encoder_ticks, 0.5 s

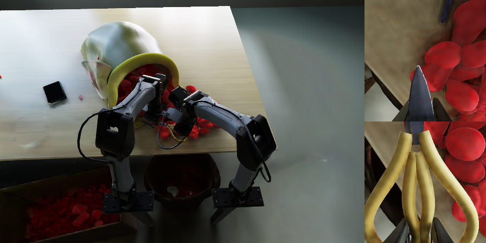R joints 39 96 78 -61 -5 -21, 259 -4 134, 9 19 -98, 87 -49 -2, 21. L joints -21 106 90 -75 0 -82, 320 108 127, -1 1 -100, 88 -48 -2, 17. Camera -189 17 898, 55 -3 -83, -4 -100 0
2490,3140,2934,1351,1991,1805,21,1806,3257,3073,1198,2045,1113,17

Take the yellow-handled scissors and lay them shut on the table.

2490,3135,2938,1345,1996,1812,38,1808,3254,3073,1198,2050,1117,0
